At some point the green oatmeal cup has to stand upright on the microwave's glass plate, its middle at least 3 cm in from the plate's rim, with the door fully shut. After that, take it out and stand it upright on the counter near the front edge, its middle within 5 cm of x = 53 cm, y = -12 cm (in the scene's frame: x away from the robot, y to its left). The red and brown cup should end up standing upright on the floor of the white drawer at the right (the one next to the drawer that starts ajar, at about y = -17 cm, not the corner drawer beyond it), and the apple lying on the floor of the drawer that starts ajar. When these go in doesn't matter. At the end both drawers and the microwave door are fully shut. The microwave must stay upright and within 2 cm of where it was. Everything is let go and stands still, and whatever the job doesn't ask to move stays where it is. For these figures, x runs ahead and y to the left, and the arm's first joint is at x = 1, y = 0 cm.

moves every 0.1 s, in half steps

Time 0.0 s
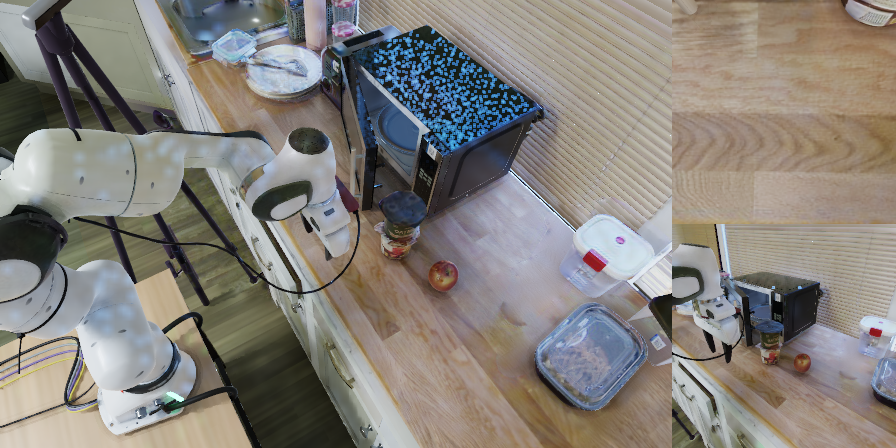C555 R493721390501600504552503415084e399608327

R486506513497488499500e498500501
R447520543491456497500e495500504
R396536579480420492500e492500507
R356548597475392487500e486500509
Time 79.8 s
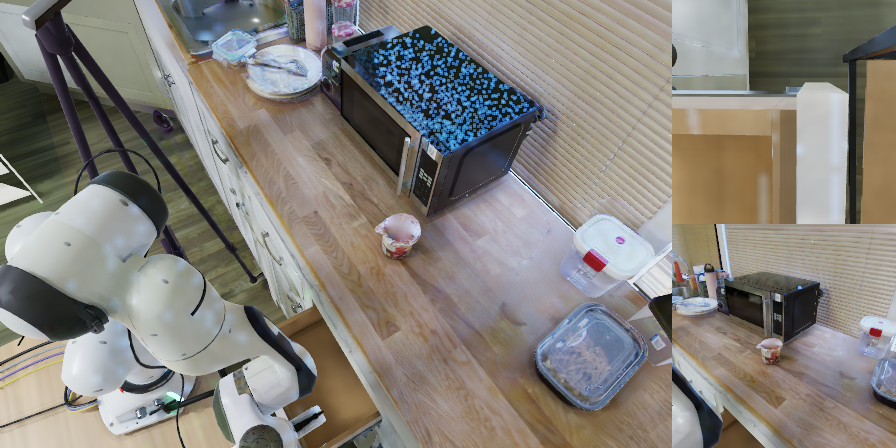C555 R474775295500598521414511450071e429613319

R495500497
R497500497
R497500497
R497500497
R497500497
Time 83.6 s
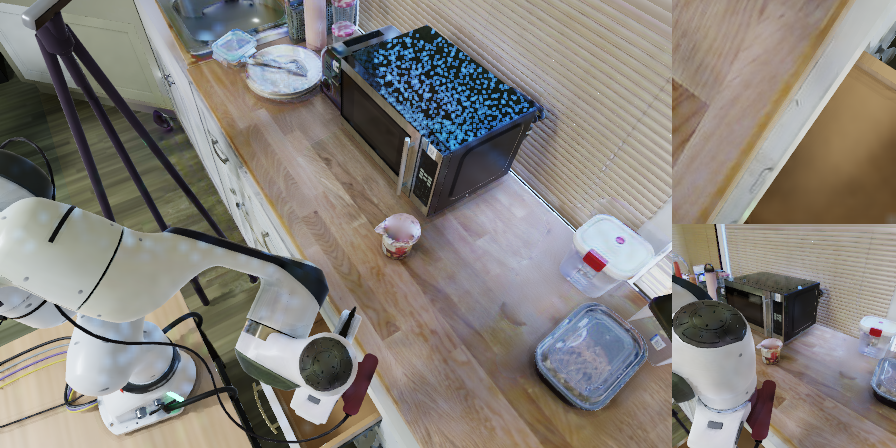C555 R502729323502595531461530413083e397608321

R529498541509472484500e520498504
R531500542509472482500e521498506
R530500545508472480500e519500506
R531500547508470480500e523500505
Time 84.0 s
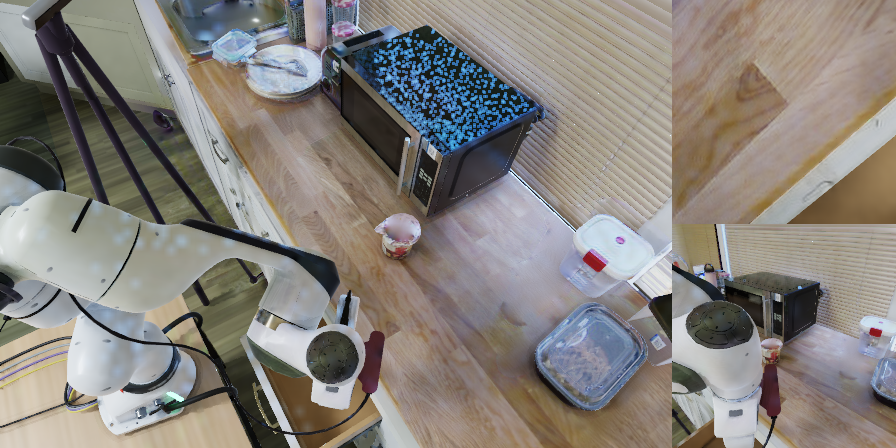C555 R508728332507592538486539409083e401608322

R534498550510468480500e525500506
R533500548509468478500e526500508
R533500548509468476500e524500509
R532500550508468474500e522500509
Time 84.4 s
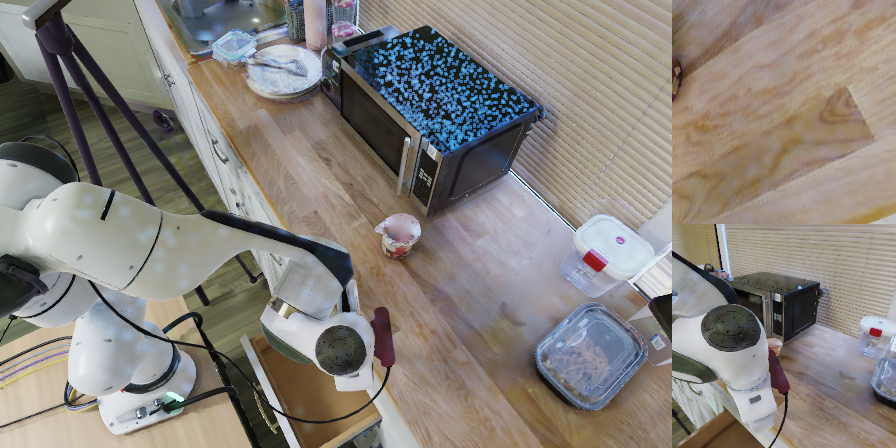C555 R515728343511588546516544412083e406608324

R532500552507468472500e522502509
R530502551506470473500e524502509
R528502552504470473500e522502509
R527500550503472472500e522502509
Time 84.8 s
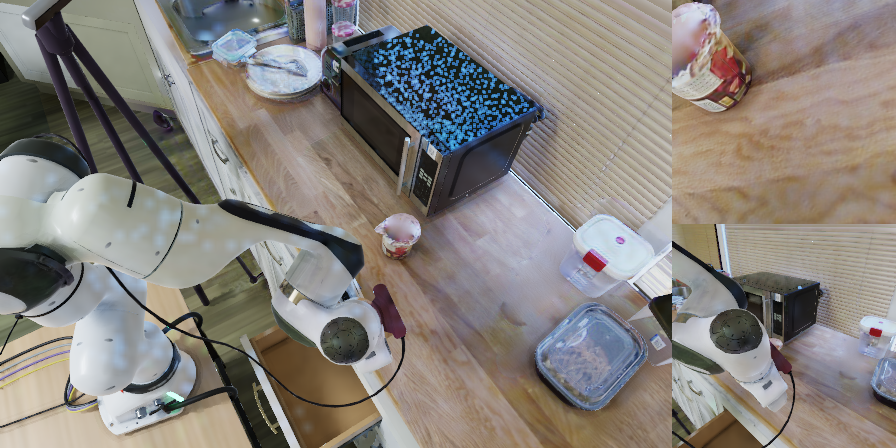C555 R521728354517583553545541421083e411608326

R527502548505472471500e522502509
R522506547503474472500e524504509
R524506545502476474500e525504511
R522504545500476475500e520504510
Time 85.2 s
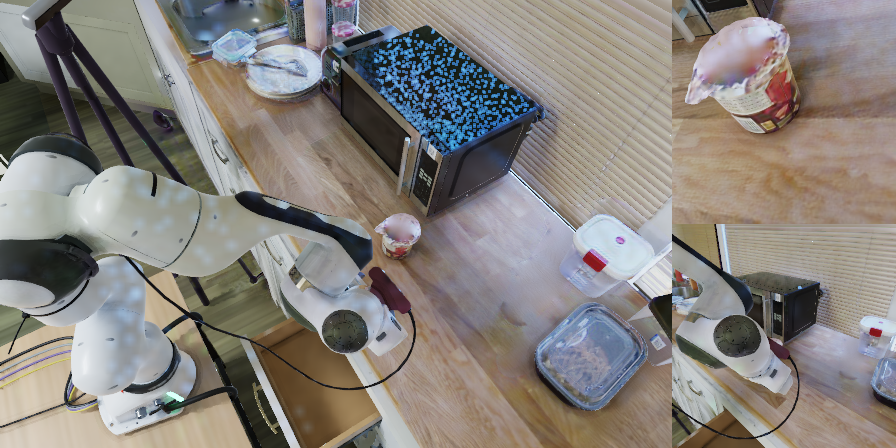C555 R525729364522578559568531433083e415609328

R518504542502478474500e520504510
R517504537500480475500e518504509
R514506535498482475500e516504509
R514506535499482477500e516504509
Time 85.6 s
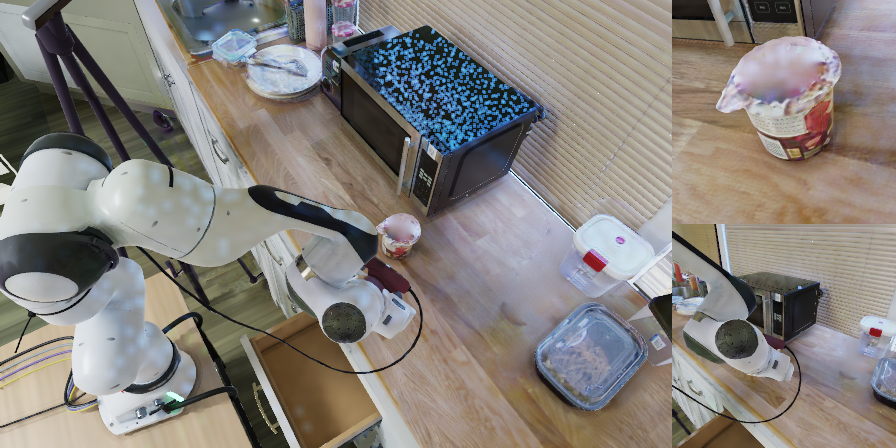C555 R528729373526574562582518445083e419610330

R511506532499484479500e516504509
R509508527499488484500e515504508
R508504523499490484500e511502507
R507504521497490486500e508502506
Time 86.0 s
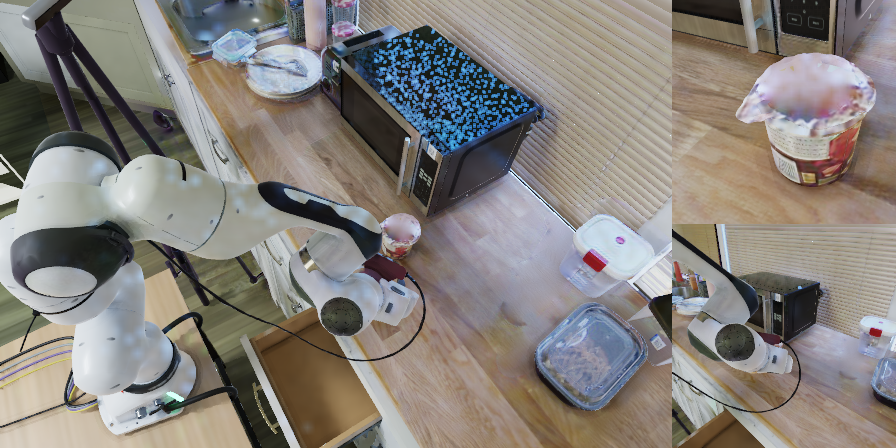C555 R530730378529571565588506454083e422610332

R505504515498492488500e508502506
R504504513497494491500e508502504
R503504509497496492500e505502503
R502502506e503500501
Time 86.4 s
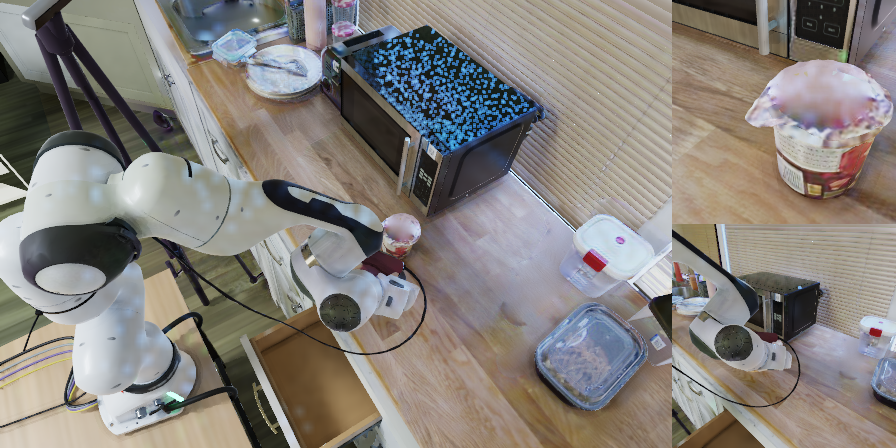C555 R530731381530570565591500458083e423611332

Re502500499
hold
hold
hold
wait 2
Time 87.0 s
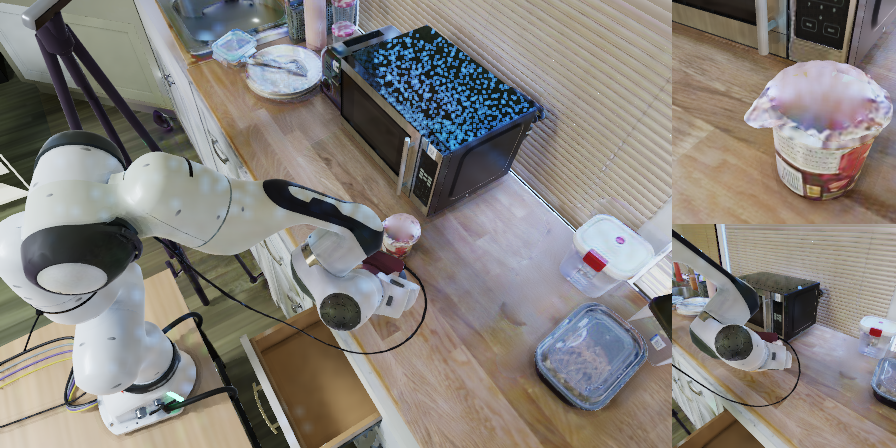C555 R531731381530570565591500458083e424611333

hold
R509518520496500501500
R518536542493500504500
R528548558491500505500
R531538555492500503500
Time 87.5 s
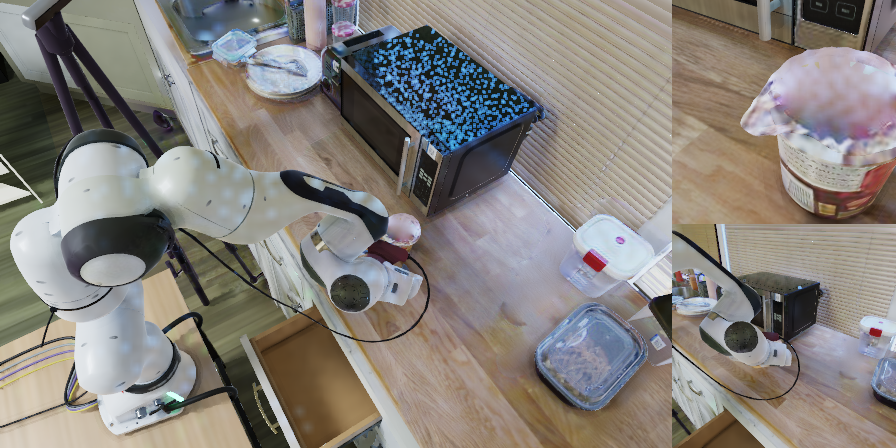C555 R534738390528574561591500458083e431614337

R527520544
R520510533
R516510528
R515506527
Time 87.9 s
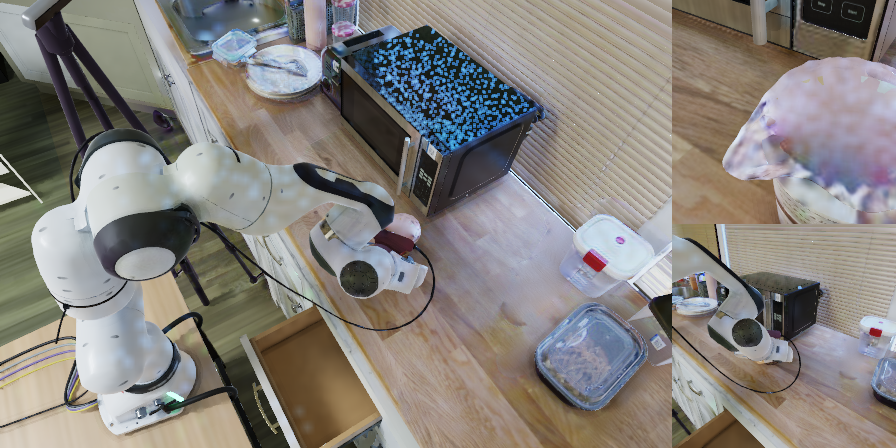C555 R538741397528574561591500458083e436617340

R515502527
R510502516
R506502511
R506502511
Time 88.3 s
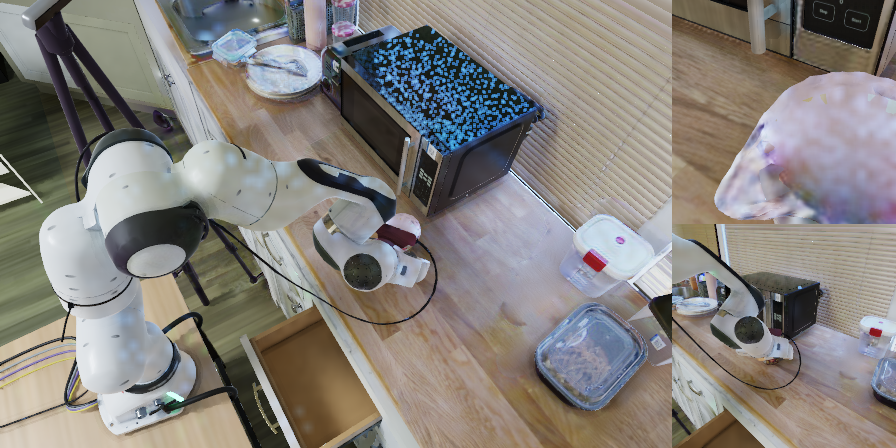C555 R539741400528574561591500458083e438618341

R510502516
R510504516
R509504514
R505500509
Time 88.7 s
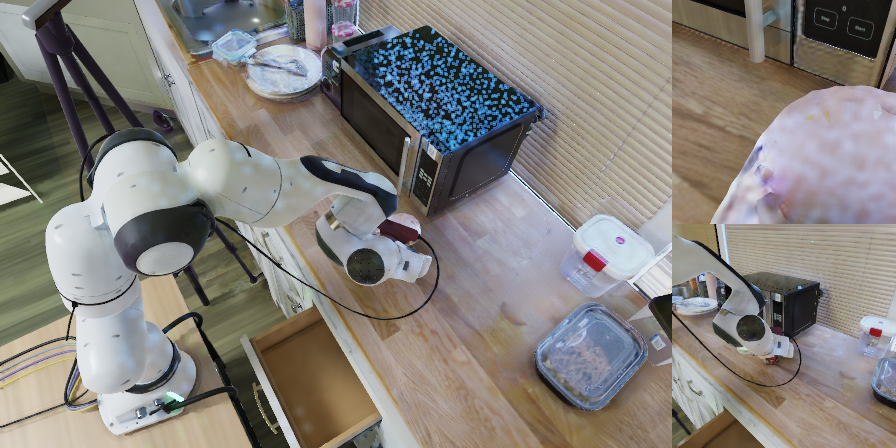C555 R541741403528574561591500458083e440619342

R503500503
R501500502
hold
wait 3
R503502501498500501494
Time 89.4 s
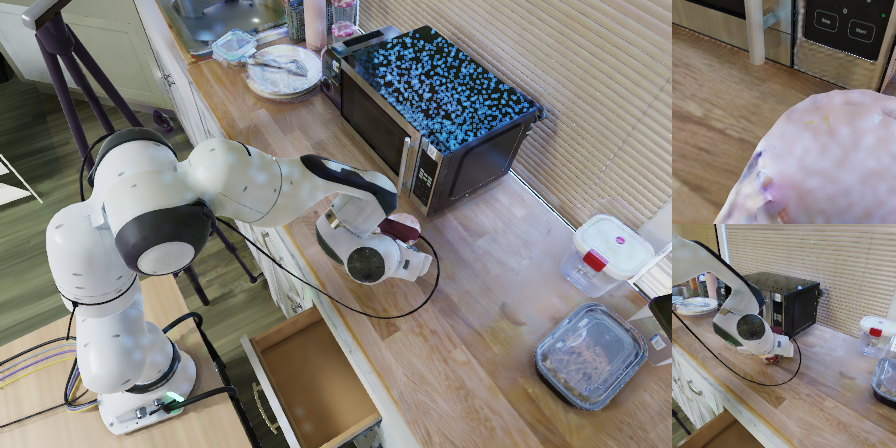C555 R541741403528574561591500458082e440619343

R502502499498500501494
R500502500501500502488
R498500501501500502488
R500500500500500500488
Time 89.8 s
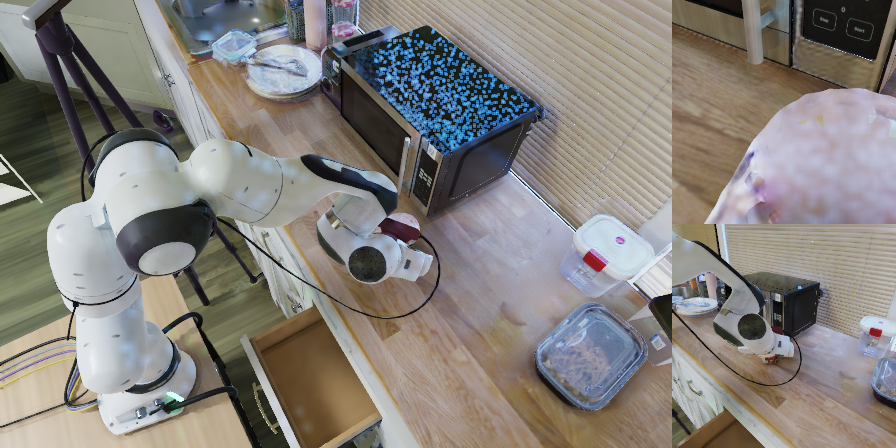C555 R541741403528574561591500458076e440619343

R500500500500500500494
R500500500500500500494
R487460479500500500494
R474418460500500500504
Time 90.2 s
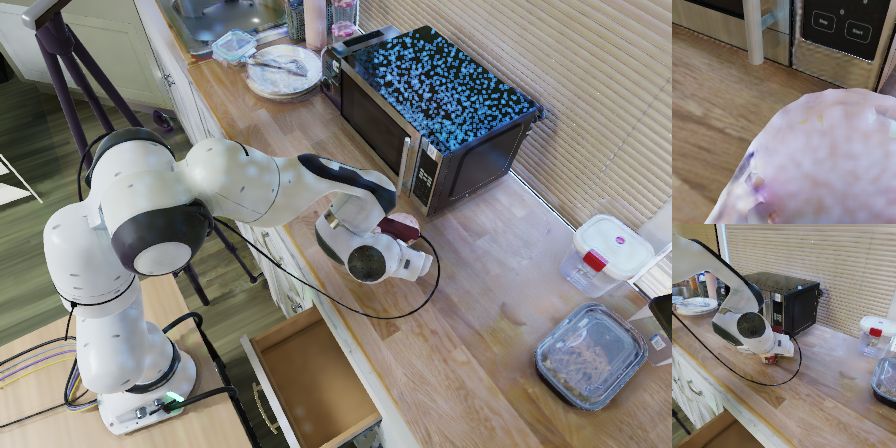C555 R540738401528575560591500458076e437617341

R461422441
R456464439501502502500
R461508439
R466500444500502500500
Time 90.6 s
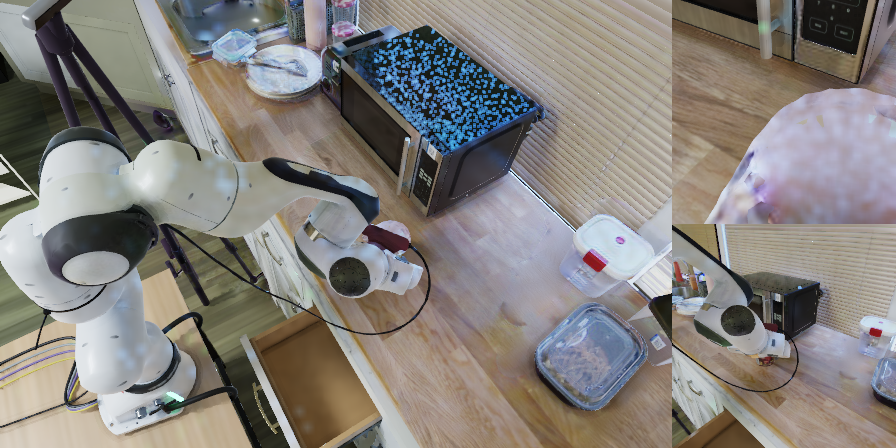C555 R532731389528575560590501456076e424611335

R464486443501504497500
R460494438
R461500441
R464498443502502499500
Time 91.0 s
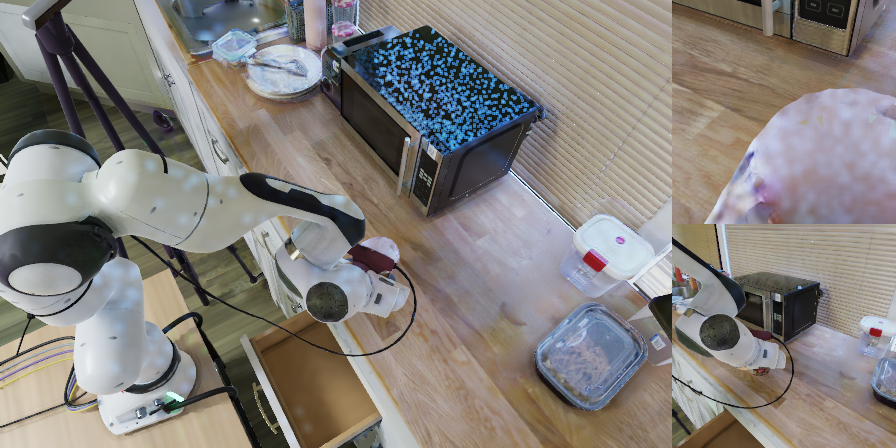C555 R524730376530575559589500454076e415609331

R462496439
R459496440500502500500
R461496441500504500500
R461498441
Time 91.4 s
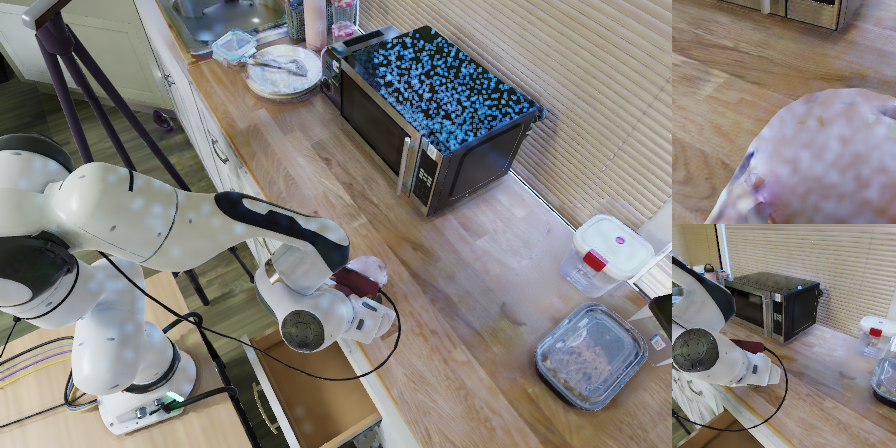C555 R516730364532575558588500452076e406608327

R461498441502502499500
R462498439502504499500
R462498439502504499500
R461500441500506500500
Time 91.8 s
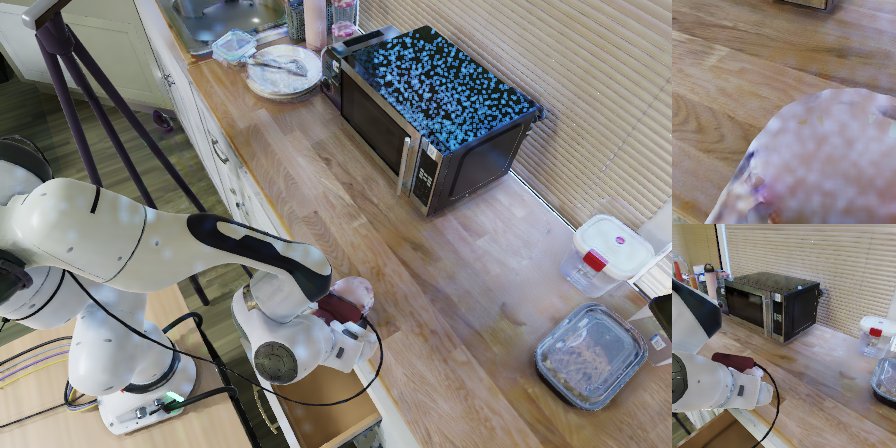C555 R508731351534575557586501449076e397608325

R461500441500508500500
R461500441499510498500
R462504443500510500500
R463506441500512500500
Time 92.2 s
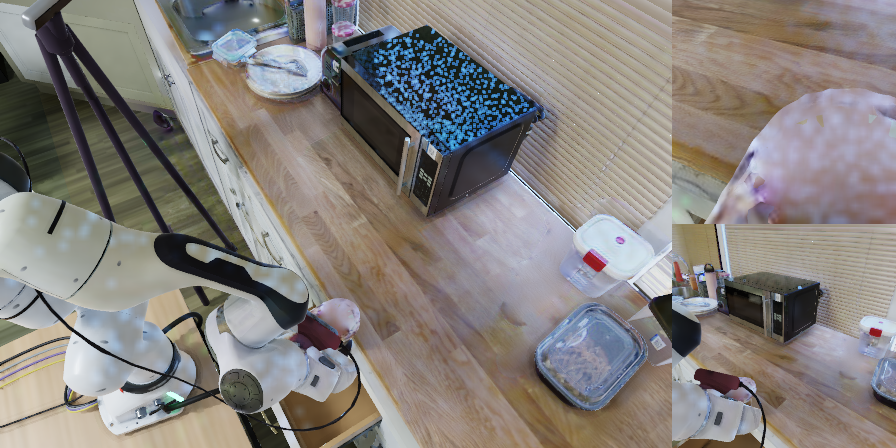C555 R501732338538575554581500442076e388609324

R463508441502512499500
R468522450501512497500
R471538457499512498500
R485558475500512500500
